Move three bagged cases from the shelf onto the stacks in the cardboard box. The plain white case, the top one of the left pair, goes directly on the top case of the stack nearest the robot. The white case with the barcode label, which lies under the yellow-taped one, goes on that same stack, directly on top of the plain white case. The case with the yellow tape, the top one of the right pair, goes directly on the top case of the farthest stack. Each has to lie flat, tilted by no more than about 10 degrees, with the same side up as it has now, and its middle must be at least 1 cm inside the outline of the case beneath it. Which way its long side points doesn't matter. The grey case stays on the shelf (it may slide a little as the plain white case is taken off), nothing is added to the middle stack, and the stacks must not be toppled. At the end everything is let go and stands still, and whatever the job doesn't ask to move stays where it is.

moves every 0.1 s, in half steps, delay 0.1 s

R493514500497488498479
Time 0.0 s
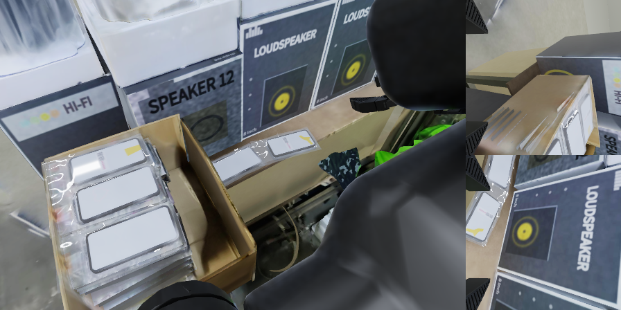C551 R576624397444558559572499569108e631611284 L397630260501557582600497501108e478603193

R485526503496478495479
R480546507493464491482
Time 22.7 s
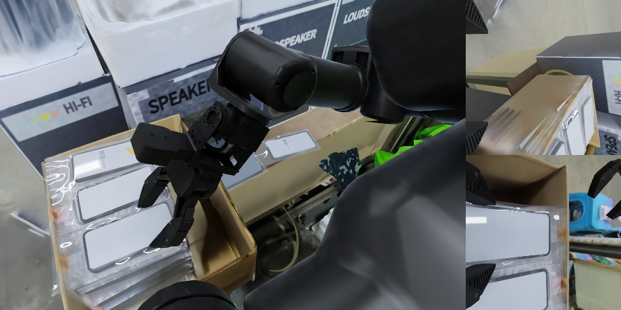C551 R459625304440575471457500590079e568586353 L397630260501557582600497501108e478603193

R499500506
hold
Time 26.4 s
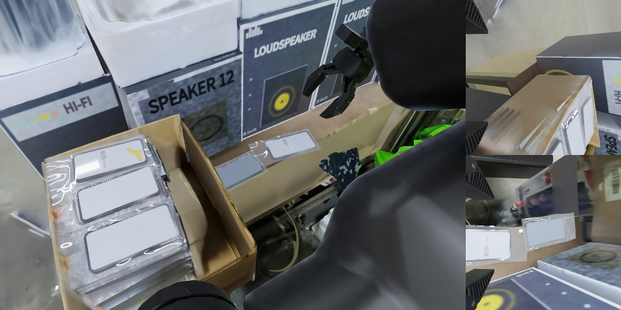C551 R553647405443580480466499594091e645565355 L397630260501557582600497501108e478603193

R501630514497504498500
R495620509498504496500
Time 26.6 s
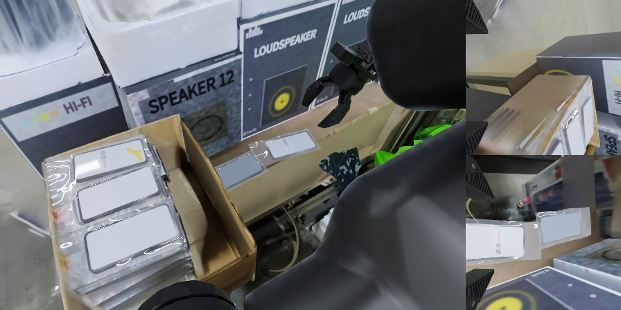C551 R554661407444580481467499594091e640572356 L397630260501557582600497501108e478603193

R488598505
R485582503
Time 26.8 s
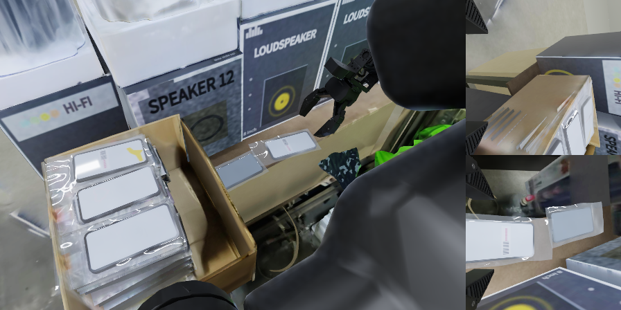C551 R554671409444581481468500595091e635579356 L397630260501557582600497501108e478603193

R487556502
R491540499
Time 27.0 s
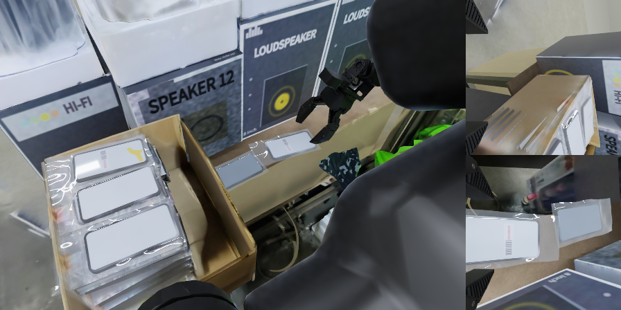C551 R552679409444581481468501595091e630583356 L397630260501557582600497501108e478603193

R495518501
R497508498
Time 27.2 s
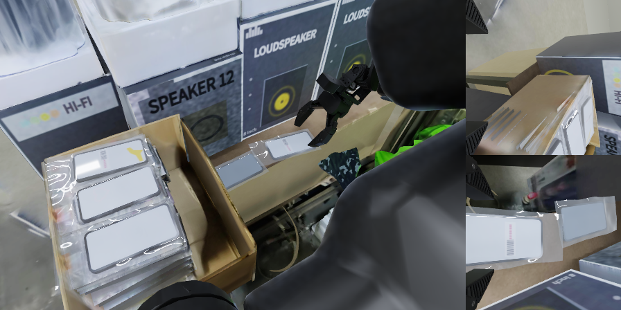C551 R552682409444581481468501595091e627585356 L397630260501557582600497501108e478603193

hold
hold
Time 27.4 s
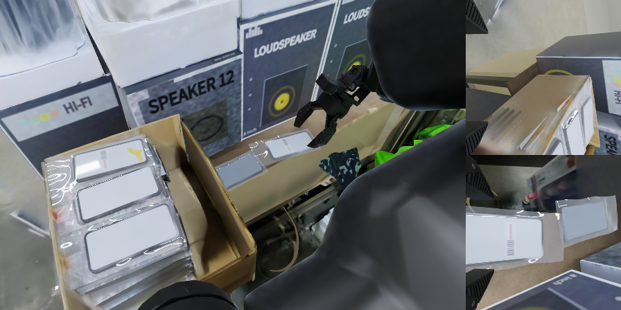C551 R552682409444581481468501595091e626585356 L397630260501557582600497501108e478603193

R498510503
R498520508
R498530508
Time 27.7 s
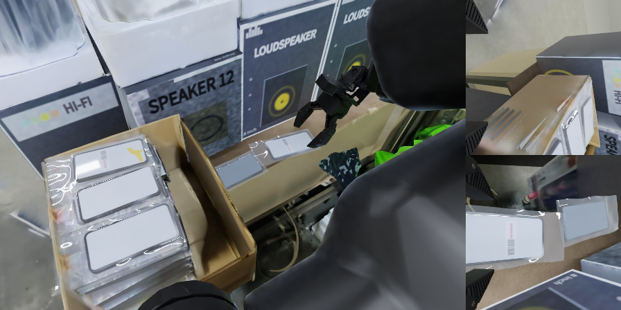C551 R551684410444581481468501595091e624587356 L397630260501557582600497501108e478603193

R496534507
R498526503
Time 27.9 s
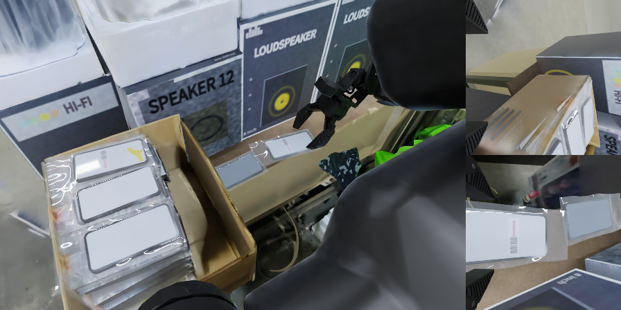C551 R551686410444581481468500595091e621588356 L397630260501557582600497501108e478603193

R499516502
R500508500
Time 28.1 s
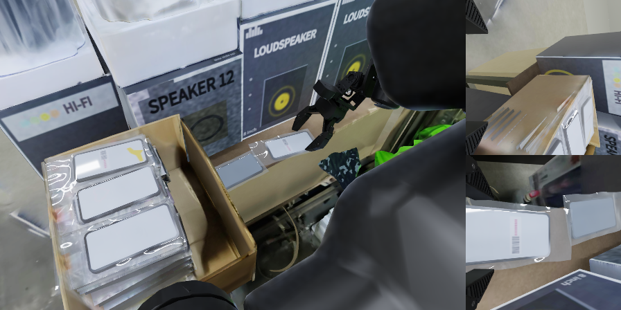C551 R551688411444581481468501595091e618589356 L397630260501557582600497501108e478603193

R498504499
hold
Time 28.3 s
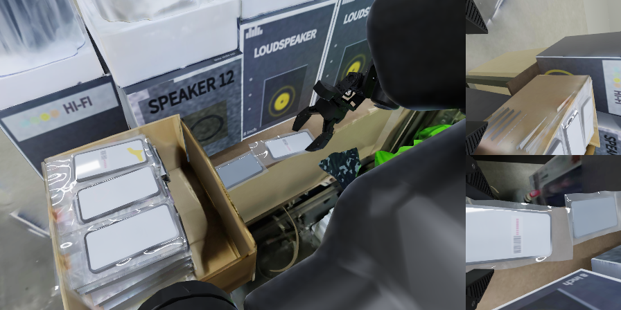C551 R551689411444581481468501595091e617590356 L397630260501557582600497501108e478603193

hold
R498502499502500501460
